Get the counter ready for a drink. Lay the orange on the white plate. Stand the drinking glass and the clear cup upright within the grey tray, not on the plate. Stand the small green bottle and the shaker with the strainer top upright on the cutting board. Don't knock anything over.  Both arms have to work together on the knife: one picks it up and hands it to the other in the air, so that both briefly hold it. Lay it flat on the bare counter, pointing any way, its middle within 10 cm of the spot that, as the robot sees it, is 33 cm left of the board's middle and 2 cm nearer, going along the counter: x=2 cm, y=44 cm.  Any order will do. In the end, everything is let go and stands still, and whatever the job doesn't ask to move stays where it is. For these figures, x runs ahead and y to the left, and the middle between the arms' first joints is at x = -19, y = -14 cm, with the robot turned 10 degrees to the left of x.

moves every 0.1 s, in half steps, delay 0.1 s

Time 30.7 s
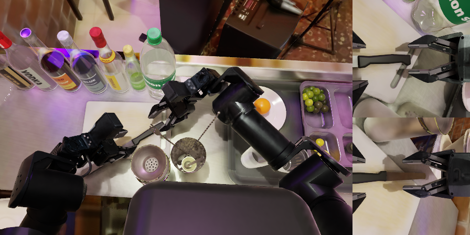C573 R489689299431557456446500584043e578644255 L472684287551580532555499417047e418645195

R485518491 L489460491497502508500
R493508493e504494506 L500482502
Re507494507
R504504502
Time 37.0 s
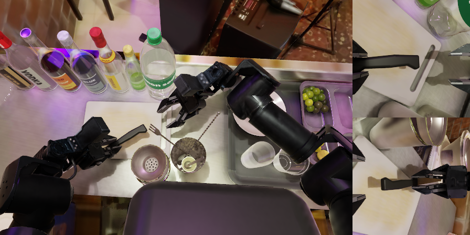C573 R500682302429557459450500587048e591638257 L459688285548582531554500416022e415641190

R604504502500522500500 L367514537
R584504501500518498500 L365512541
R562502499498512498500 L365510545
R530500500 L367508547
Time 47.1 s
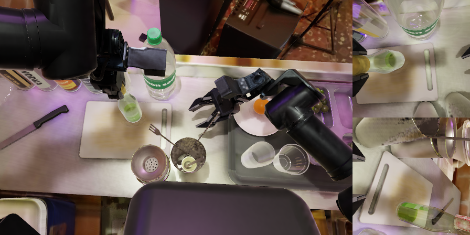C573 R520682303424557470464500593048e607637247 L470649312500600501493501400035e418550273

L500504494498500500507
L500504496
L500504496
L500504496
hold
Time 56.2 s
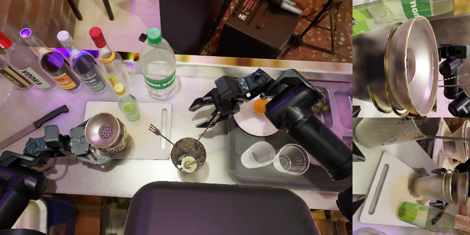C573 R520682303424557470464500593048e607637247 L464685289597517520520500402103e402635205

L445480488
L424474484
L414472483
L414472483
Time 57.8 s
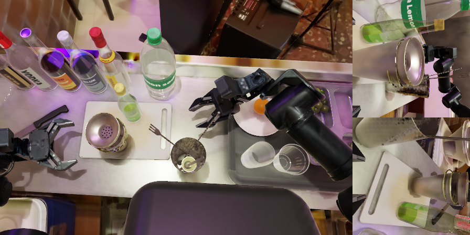C573 R520682303424557470464500593048e607637247 L442676285596517520520500402103e396627202

hold
hold
hold
hold
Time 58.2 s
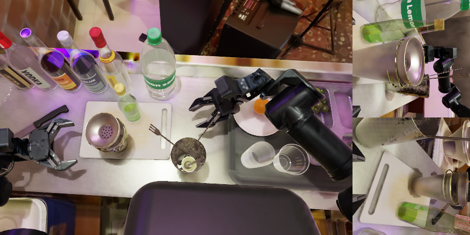C573 R520682303424557470464500593048e607637247 L442676285596517520520500402103e396627202

done
